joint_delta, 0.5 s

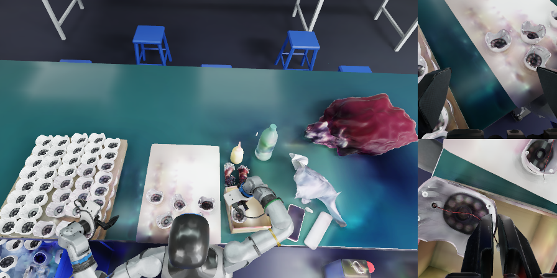R joints -94 -81 92 -2 35 -5 75, 242 -165 128, -16 32 -94, 90 43 -1, 5. L joints 50 70 90 -6 -41 48 -84, 169 334 232, 70 -43 -57, -51 -86 2, 82. Camera -148 -29 1180, 57 -1 -82, 1 -100 2

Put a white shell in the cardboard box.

R540541518528468468462495
